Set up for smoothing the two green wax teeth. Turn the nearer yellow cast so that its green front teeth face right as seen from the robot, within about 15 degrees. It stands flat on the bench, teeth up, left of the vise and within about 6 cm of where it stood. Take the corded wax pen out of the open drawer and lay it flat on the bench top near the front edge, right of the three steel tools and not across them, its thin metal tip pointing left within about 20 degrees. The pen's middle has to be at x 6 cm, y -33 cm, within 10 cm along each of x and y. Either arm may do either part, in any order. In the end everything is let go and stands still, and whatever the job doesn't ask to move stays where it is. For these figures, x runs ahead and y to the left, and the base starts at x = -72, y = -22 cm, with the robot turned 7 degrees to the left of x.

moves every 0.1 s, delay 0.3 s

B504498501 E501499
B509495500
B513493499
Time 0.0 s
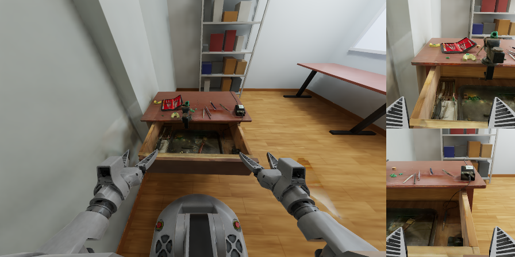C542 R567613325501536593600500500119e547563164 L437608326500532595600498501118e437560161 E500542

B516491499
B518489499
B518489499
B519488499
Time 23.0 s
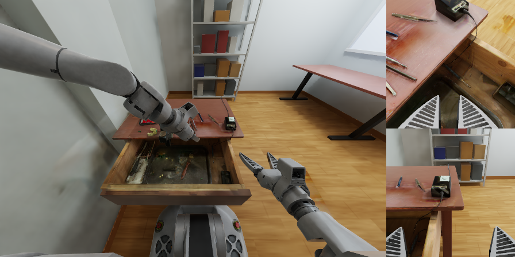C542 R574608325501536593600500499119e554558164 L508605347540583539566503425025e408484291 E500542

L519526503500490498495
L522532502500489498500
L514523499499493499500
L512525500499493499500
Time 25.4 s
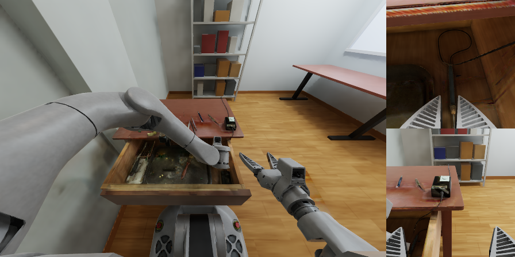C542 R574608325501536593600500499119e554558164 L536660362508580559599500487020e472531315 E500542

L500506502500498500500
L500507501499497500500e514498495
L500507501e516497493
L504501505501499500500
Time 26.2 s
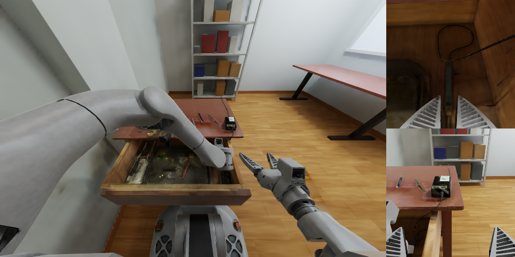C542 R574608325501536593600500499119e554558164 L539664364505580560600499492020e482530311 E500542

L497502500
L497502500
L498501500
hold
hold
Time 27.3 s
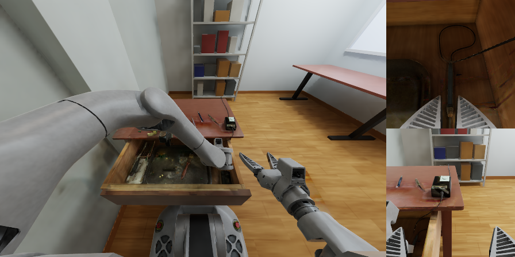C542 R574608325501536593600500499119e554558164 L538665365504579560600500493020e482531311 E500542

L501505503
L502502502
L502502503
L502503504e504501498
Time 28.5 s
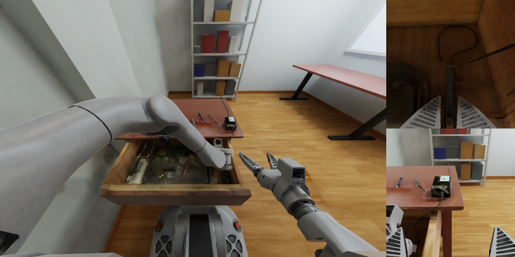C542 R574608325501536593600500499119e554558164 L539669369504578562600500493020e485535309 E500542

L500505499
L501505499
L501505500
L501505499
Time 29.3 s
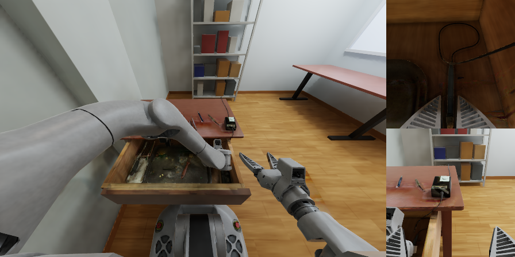C542 R574608325501536593600500499119e554558164 L538671370504578562600500494019e485537308 E500542

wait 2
L500500500500500500481
L500500500500500500481
L500500500500500500493
L500500500500500500493
L500500500500500500493
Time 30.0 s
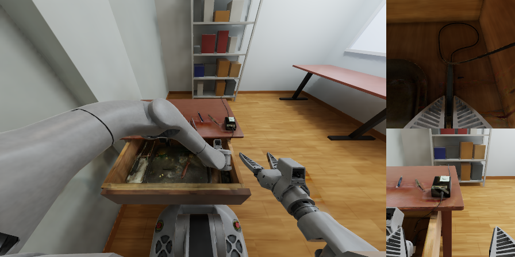C542 R574608325501536593600500499119e554558164 L538671370504578562600500494008e485537309 E500542

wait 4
L500488494500501500493
L500476488500502500493
L499465480500506500493
L498459473501510500493
L498455471501511499493
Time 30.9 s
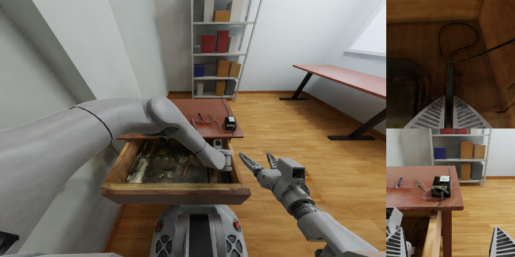C542 R574608325501536593600500499119e554558164 L538670368504579562600500494008e485536309 E500542

L498454471501512499493
L497453477501515500493
L496454483501517500493e483443496
L495459492501518500493e481445493
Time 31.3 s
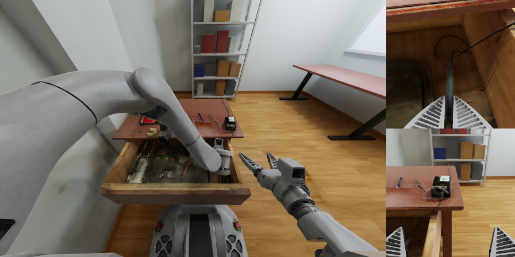C542 R574608325501536593600500499119e554558164 L538653354513579560598500479008e479518312 E500542

L493464499501518501493
L494468504501518500493
L494470507500518500493
L493473510500518500493
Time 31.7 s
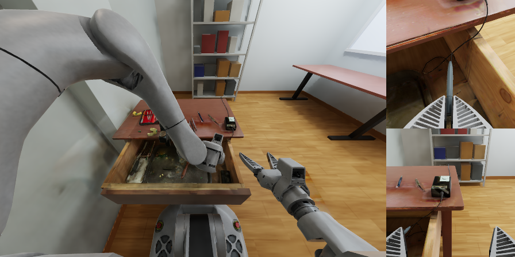C542 R574608325501536593600500499119e554558164 L537637347527579555590500456008e472498311 E500542

L493474513501518500493
L493476515501518501493
L494477517501518501493
L494480520501518500493e480487493
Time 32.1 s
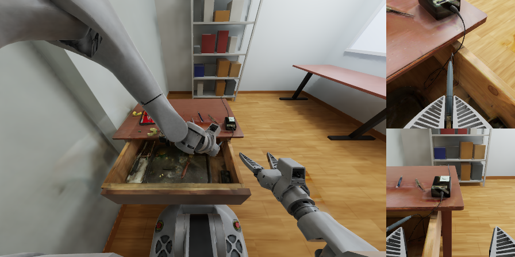C542 R574608325501536593600500499119e554558164 L535626348542579545575499433008e462483307 E500542

L494482522501517500493e481494497
L493487526501516500493
L494489528501517500493
L495493531501518501493
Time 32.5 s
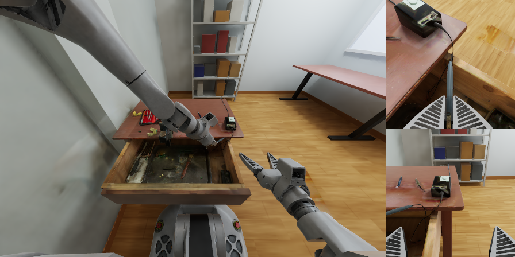C542 R574608325501536593600500499119e554558164 L534618353553579532553499416008e455476303 E500542

L496497533500518501493
L497502536500517501493e501530519
L497506537500516501493e502537521
L496507524499509500493
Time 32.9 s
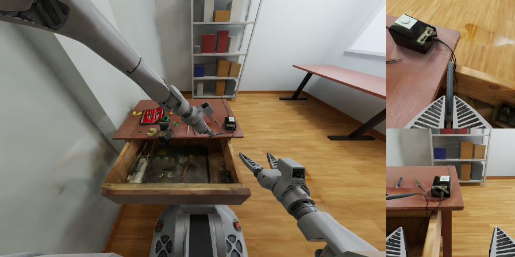C542 R574608325501536593600500499119e554558164 L533613364560578518529500404008e453478304 E500542

L497509519500508500493
L500508518500510500493
L501508519500509500493
L502508513500507500493
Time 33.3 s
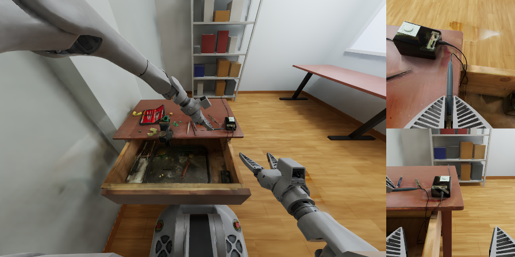C542 R574608325501536593600500499119e554558164 L532613375562578506510500401008e454490311 E500542

L502511507500504500493
L501512502
L500511500500502500493
L500509500
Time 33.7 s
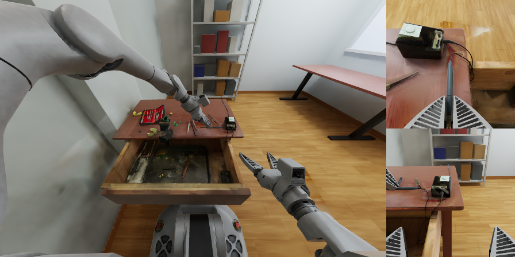C542 R574608325501536593600500499119e554558164 L532615382562578500500500400008e458500314 E500542

L500508501
L500508500
L500508500500502501493
L499508500
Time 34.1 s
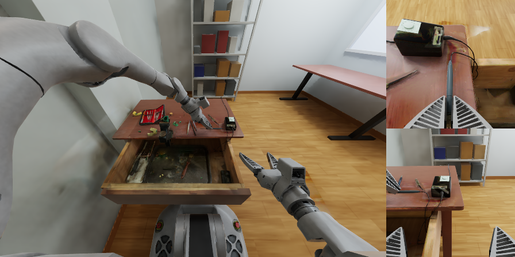C542 R574608325501536593600500499119e554558164 L532618383562578499498500400008e459504315 E500542

L499506500
L499504499
L499503499
L499503499
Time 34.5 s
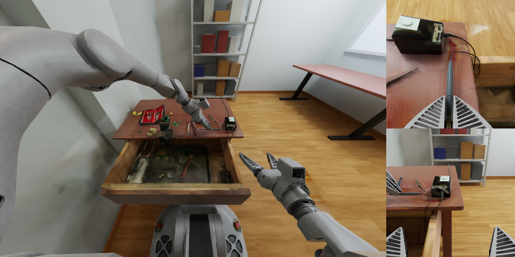C542 R574608325501536593600500499119e554558164 L532620383562578498497500400008e460506316 E500542

L499502500
hold
hold
hold
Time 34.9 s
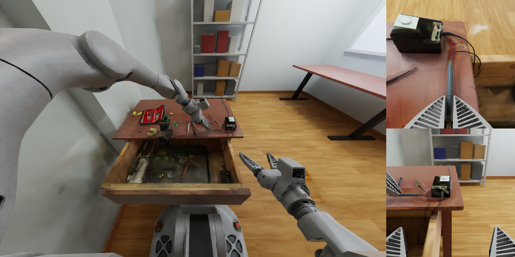C542 R574608325501536593600500499119e554558164 L532621383562578498496500400008e461507316 E500542

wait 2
L500502500
L500505500
L500506500
L500504500
L500503501
L500504501
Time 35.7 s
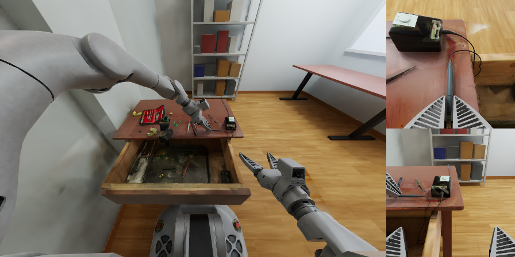C542 R574608325501536593600500499119e554558164 L532622383562579498496500400008e461508316 E500542

L500505501
L500505501
L500504502
L500505501
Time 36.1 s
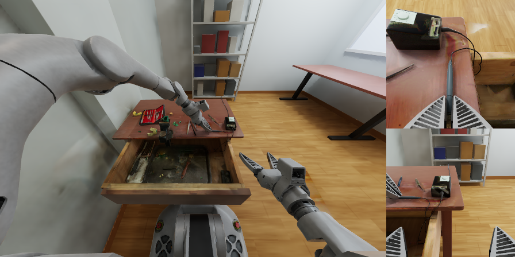C542 R574608325501536593600500499119e554558164 L532624383562579498496500400008e461509316 E500542

L500500500
L500500500
hold
hold
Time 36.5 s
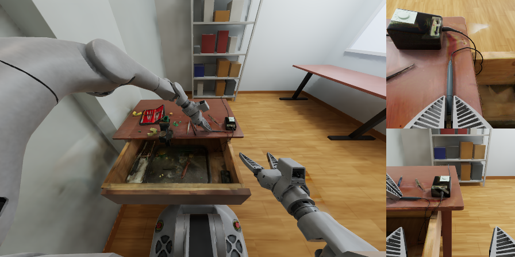C542 R574608325501536593600500499119e554558164 L532624383562578498496501400008e461510317 E500542

hold
L500500500500500500519
L500500500500500500519
L497489500500500500519
L495479499500500500507
L490467498500500500515
L485461495500500499513
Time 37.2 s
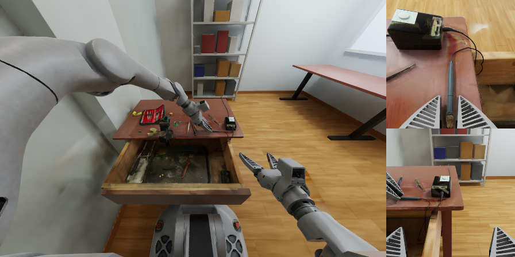C542 R574608325501536593600500499119e554558164 L532624383562579498496500400024e461509316 E500542

L481462493501499499520
L480464491501500500516
L484471493501500500515e476474490
L489478496501500499509e479483492
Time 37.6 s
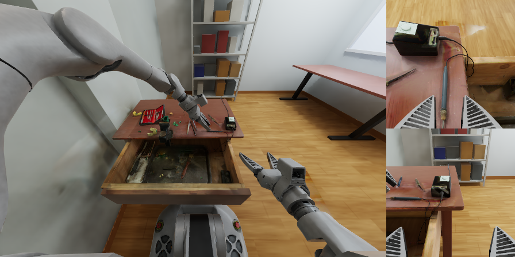C542 R574608326501536593600500499119e554558164 L527613380562579497496500400041e456499314 E500542

L493488500500499499505
L498495501
hold
hold
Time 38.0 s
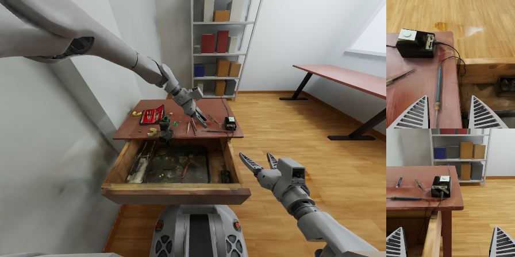C542 R574608326501536593600500499119e554558164 L522603377562578497496500400058e449489311 E500542

hold
hold
hold
hold
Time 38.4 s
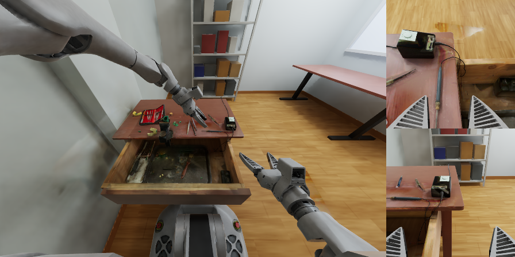C542 R574608326501536593600500499119e554558164 L521602377562578497496500400059e448489311 E500542

hold
hold
hold
hold
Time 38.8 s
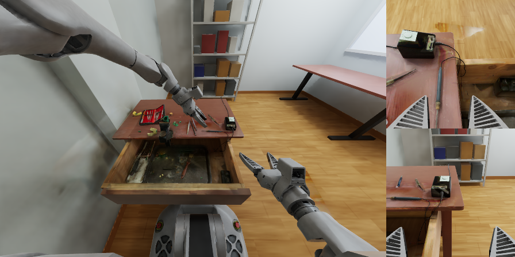C542 R574608326501536593600500499119e554558164 L521602377562578497496500400059e448489310 E500542

hold
hold
hold
hold
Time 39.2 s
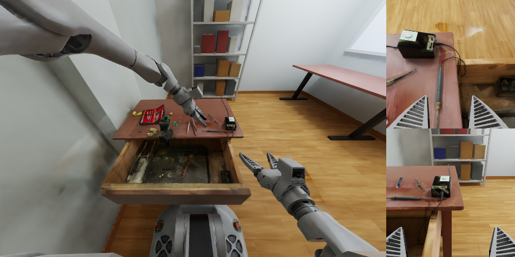C542 R574608326501536593600500499119e554558164 L521602377562578498496500400059e448489310 E500542

done
